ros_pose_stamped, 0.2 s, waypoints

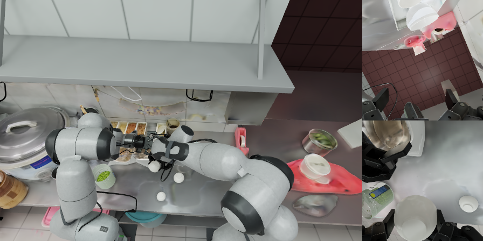R 339 100 192, -10 49 -86, -35 -83 -43, 64. L 475 68 207, -3 -100 -5, 90 -5 43, 88. Camera -130 -54 1144, 65 1 -76, 4 -100 2
right_pose: {position: {x: 0.3394, y: 0.0998, z: 0.1924}, orientation: {x: -0.952, y: 0.159, z: 0.094, w: 0.243}}
right_gripper: {position: 0.0640}
left_pose: {position: {x: 0.4751, y: 0.0675, z: 0.2074}, orientation: {x: 0.618, y: 0.378, z: -0.378, w: 0.577}}
left_gripper: {position: 0.0880}

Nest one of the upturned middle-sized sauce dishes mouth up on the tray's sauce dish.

right_pose: {position: {x: 0.3505, y: 0.0596, z: 0.2142}, orientation: {x: -0.923, y: 0.124, z: 0.095, w: 0.350}}
right_gripper: {position: 0.0235}
left_pose: {position: {x: 0.4636, y: 0.0679, z: 0.2094}, orientation: {x: 0.599, y: 0.408, z: -0.414, w: 0.551}}
left_gripper: {position: 0.0884}
